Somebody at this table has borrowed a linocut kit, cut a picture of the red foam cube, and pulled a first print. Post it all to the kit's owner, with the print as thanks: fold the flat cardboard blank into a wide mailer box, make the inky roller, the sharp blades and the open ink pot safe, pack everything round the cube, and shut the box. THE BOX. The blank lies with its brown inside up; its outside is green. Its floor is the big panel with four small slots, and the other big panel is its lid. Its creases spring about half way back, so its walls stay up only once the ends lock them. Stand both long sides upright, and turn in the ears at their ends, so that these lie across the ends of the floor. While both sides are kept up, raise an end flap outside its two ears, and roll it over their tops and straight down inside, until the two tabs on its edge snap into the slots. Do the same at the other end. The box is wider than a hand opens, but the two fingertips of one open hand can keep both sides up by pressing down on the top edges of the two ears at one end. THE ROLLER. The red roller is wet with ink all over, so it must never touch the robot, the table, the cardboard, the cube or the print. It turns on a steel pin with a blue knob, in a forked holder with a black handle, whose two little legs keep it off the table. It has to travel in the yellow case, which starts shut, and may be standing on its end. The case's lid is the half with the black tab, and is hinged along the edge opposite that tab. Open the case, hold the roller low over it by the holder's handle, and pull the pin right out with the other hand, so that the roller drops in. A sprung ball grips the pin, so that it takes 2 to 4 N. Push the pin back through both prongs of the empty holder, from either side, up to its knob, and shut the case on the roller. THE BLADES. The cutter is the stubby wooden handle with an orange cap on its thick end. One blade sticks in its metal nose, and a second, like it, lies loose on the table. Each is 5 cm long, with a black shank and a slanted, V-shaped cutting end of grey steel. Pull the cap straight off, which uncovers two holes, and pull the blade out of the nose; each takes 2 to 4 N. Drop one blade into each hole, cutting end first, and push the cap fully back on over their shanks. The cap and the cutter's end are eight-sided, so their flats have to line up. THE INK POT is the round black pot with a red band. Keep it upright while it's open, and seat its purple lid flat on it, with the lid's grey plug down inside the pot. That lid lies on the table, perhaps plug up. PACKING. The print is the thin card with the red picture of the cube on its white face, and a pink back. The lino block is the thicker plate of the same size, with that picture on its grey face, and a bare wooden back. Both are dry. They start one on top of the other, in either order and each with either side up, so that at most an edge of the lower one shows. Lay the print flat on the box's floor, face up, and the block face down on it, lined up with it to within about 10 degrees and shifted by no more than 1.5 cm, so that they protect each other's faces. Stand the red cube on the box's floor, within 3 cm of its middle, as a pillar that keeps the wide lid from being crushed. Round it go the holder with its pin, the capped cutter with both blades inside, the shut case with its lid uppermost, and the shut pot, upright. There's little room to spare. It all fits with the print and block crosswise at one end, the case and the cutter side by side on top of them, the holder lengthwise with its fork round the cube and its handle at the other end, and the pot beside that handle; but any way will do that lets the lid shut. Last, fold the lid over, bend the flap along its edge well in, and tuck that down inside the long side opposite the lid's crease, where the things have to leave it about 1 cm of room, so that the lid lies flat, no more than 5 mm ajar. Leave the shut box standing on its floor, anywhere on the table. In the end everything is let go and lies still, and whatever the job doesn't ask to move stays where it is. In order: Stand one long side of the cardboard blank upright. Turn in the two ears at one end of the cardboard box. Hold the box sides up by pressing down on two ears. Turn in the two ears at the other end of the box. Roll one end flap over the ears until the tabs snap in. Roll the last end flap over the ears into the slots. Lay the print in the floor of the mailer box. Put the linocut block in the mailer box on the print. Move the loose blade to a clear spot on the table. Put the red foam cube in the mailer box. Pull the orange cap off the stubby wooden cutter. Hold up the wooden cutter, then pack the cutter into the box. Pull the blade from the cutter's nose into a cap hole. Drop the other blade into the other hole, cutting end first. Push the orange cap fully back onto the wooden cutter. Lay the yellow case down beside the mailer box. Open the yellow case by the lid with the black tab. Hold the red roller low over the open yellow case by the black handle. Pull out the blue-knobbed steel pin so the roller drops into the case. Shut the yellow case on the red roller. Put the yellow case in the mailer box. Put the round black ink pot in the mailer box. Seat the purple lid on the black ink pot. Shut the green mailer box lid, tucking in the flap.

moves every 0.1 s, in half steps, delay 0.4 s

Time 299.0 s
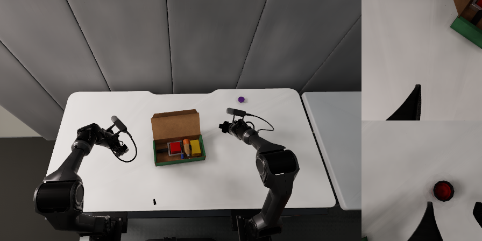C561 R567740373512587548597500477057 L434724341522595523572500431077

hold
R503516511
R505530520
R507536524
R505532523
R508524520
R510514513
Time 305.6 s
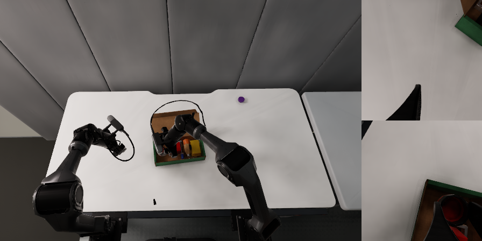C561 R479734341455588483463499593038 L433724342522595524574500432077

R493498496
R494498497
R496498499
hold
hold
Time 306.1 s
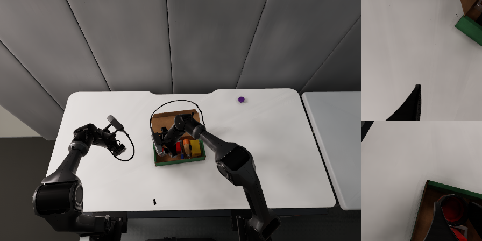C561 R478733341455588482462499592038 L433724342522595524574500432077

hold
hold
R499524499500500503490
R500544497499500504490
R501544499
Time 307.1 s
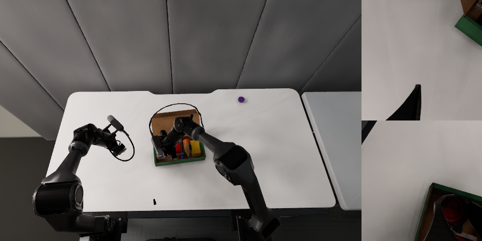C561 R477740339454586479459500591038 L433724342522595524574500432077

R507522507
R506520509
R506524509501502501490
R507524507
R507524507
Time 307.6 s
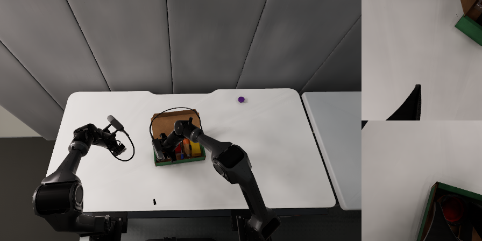C561 R477744339453585478459500591038 L433724342522595524574500432077

R507522507
R507516507
R507510507
R507508507
R506506509
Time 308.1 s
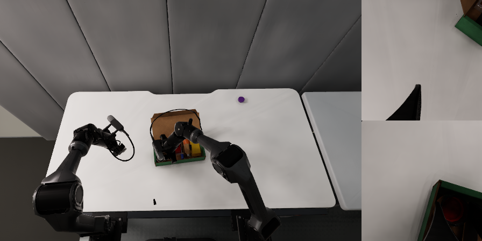C561 R477748338452585478458500591038 L433724342522595524574500432077

R507506507
R506504506
R503502503
hold
hold
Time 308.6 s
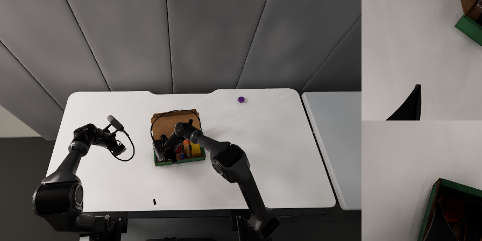C561 R477749339452585479459499591038 L433724342522595524574500432077

hold
R500500500499500501514
R500500500499500501506
hold
hold
hold
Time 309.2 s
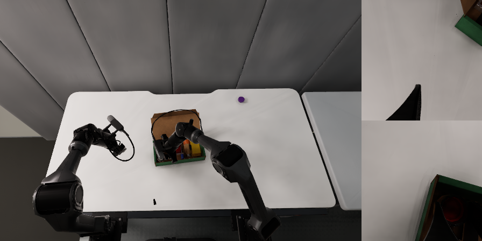C561 R477749340452585480460499592041 L433724342522595524574500432077

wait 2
R504454501506510500500
R508410503510520502500
R541394522510538499510
R570400541510548499510
R602434557506558494505
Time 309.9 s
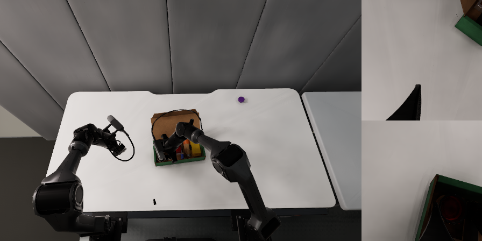C561 R478748340451585480460499592044 L433724342522595524574500432077

R622458566502562493500
R628468569502564493500
R628470569500564494500
R626468567503566497500
R626466567504566499500
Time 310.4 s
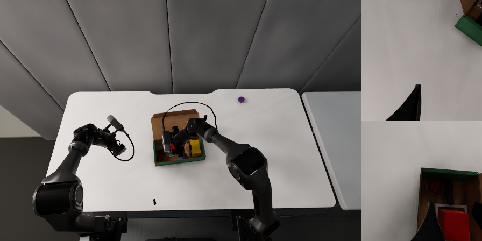C561 R495731347450587500495497600053 L433724342522595524574500432077

R626468567507566499500
R626470570507564499500
R623482576506564500500
R622492583504562501500
R614508590504560501500
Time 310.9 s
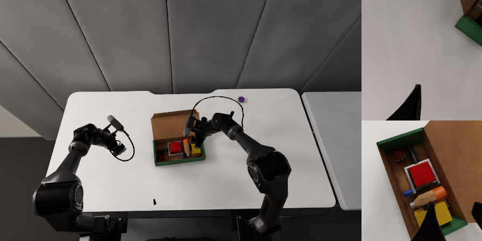C561 R519726359456588519535497594053 L433724342522595524574500432077

R609520598504558501500
R604528602506556500500
R603530604507554502500
R603528604508552503500
R603526604511552503500
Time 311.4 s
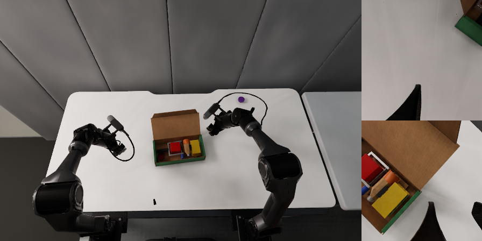C561 R543726374467588536570497571053 L433724342522595524574500432077

R603526604513550504500
R603524604515550505500
R604524605518548505500
R606522604520546506500
R595518595521540505500
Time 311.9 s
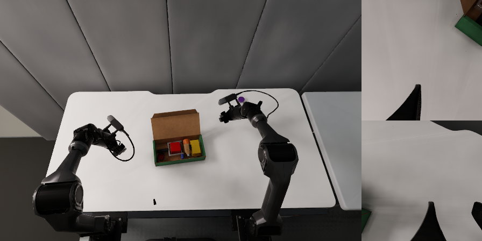C561 R565736395482586548593498538053 L433724342522595524574500432077

R586514586521536505500
R564506566520526503500
R546498550516518502500
R526490533511510500500
R512486521510506499500
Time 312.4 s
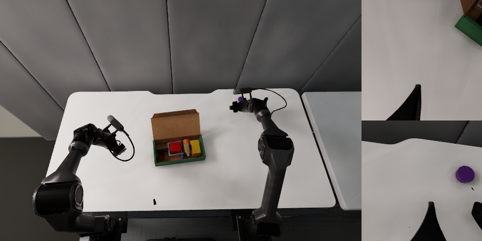C561 R583743411493581558599500511053 L433724342522595524574500432077

R505484514507504499500
R505484511506502497500
R505486511506502497500
R503486511506500497500
R503488509
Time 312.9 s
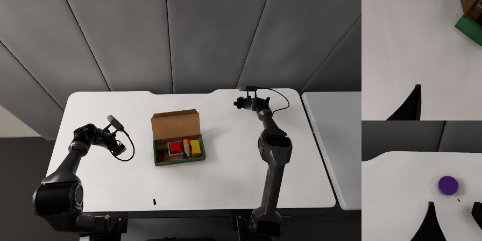C561 R588745416497578562600502503053 L433724342522595524574500432077

R501492507
R500494506
R500496503
hold
hold
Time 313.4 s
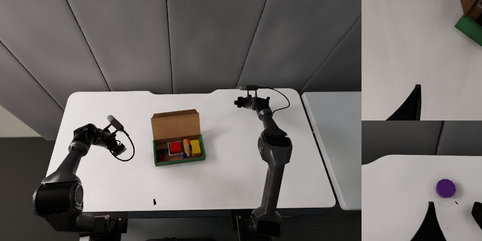C561 R588743417498577563600501503053 L433724342522595524574500432077

hold
R500516514
R500526525
R500534528
R498536521
R495530515
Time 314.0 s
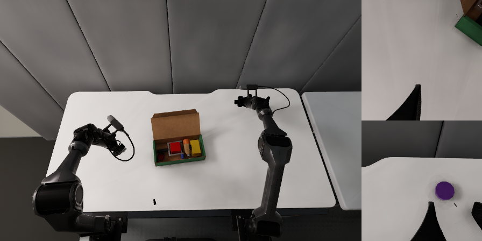C561 R589743419498576565600500503053 L433724342522595524574500432077

R494522508
R494518506
R494516506
R496518507
R497518506
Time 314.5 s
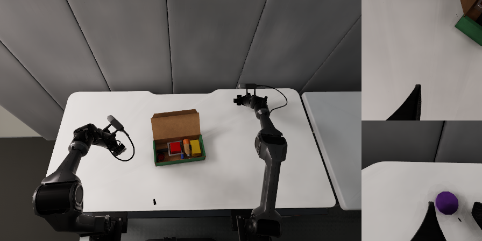C561 R590749425498576565600500503053 L433724342522595524574500432077

R496518504
R494516503
R494512500
R494508497
R494506494
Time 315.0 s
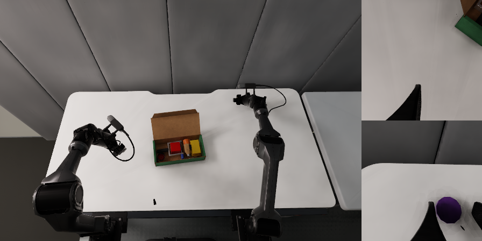C561 R590751427499576565600500503053 L433724342522595524574500432077

R494506494
R494506494
R494506494
R494506494
R496502496
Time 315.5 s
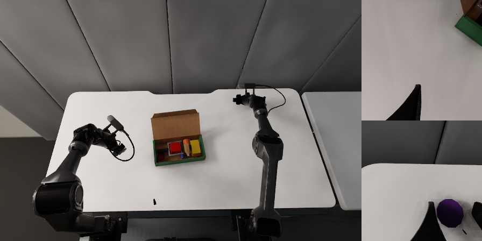C561 R590752427498576565600500502053 L433724342522595524574500432077

R496502499
hold
hold
hold
R500500500501500499469
R500500500501500499469
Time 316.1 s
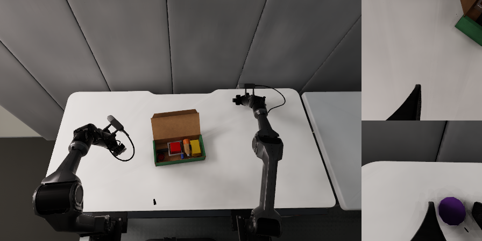C561 R589752427498577564600500503053 L433724342522595524574500432077

R501500499501500499482
R501498501500500500489
R501498501500500500489
R501498501500500500489
hold
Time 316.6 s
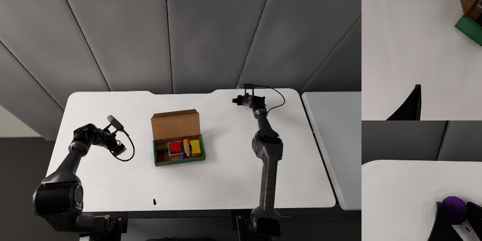C561 R589753426498577564600500503034 L433724342522595524574500432077

hold
hold
hold
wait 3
R492458489501490496490
R481416477502478493490
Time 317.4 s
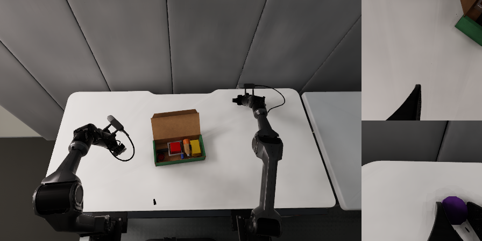C561 R589752427498577564600500503034 L433724342522595524574500432077

R453406448495466489490
R426412427489458491490
R408440408485454493490
R396462398480450494490
R394470394482448495490
R396468392483448497490
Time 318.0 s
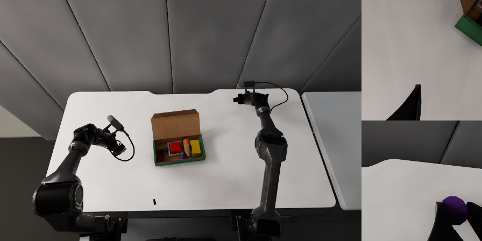C561 R585739420493579561598496517034 L433724342522595524574500432077

R399464392487446498490
R399464392490446498490
R399464392494444500490
R397466391496444501490
R394470394497442503490
